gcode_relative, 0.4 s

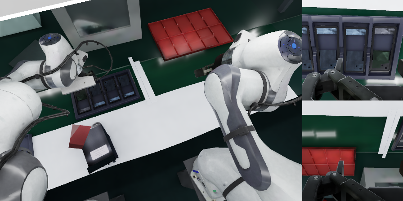R 350 -359 392, 47 0 -88, -1 100 0, 88. L 566 149 191, 0 0 -100, -3 100 0, 88. Camera 65 -22 957, 38 -14 -91, -34 -94 0

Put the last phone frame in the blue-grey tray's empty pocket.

T1 G91 G1 X0.0 Y0.0 Z0.0 A0.0 B0.0 C0.0 S88.3
T2 G91 G1 X-0.3 Y-0.5 Z-0.4 A0.0 B0.0 C0.0 S88.4
